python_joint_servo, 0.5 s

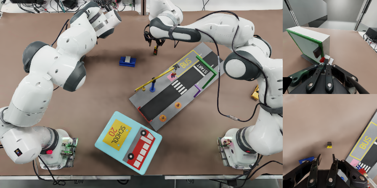R joints 23 52 23 -65 -17 113 68, 588 -55 123, -7 2 -100, -38 -92 1, 43. L joints -50 50 31 -84 22 99 -132, 599 435 127, -12 82 -57, 99 15 1, 0. Camera -80 21 1045, 34 1 -94, 0 -100 -1
right.servo_j([0.396, 0.908, 0.406, -1.135, -0.297, 1.964, 1.182])
right.gripper.move(0.043)
left.servo_j([-0.876, 0.875, 0.545, -1.473, 0.381, 1.731, -2.297])
left.gripper.move(0.000)

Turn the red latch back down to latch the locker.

right.gripper.move(0.042)
left.servo_j([-0.896, 0.843, 0.553, -1.547, 0.392, 1.748, -2.306])
